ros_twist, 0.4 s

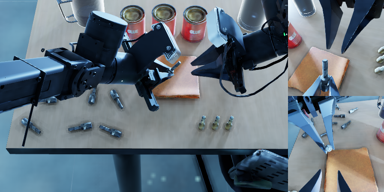R 437 -100 83, -5 87 -49, 99 -2 -13, 21. L 426 -37 74, 37 -73 -58, -92 -38 -10, 12. Camera -6 -11 698, 52 2 -86, 3 -100 0

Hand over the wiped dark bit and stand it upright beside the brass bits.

right_twist: {linear: {x: -0.003, y: 0.002, z: 0.007}, angular: {x: 0.00, y: 0.03, z: -0.02}}
right_gripper: {position: 0.020}
left_twist: {linear: {x: 0.002, y: 0.003, z: -0.003}, angular: {x: 0.00, y: 0.02, z: 0.01}}
left_gripper: {position: 0.000}
